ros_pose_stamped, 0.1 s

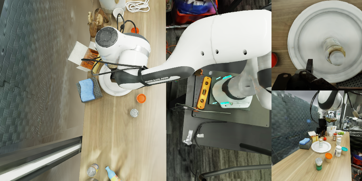R 614 35 131, 2 1 -100, -8 100 1, 78. Camera 473 254 932, 4 -17 -99, -98 -18 -1
pose: {position: {x: 0.6141, y: 0.0348, z: 0.1306}, orientation: {x: -0.040, y: 0.999, z: 0.003, w: 0.008}}
gripper: {position: 0.0779}

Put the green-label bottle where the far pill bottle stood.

pose: {position: {x: 0.6212, y: 0.0412, z: 0.1197}, orientation: {x: -0.031, y: 1.000, z: 0.002, w: 0.003}}
gripper: {position: 0.0776}
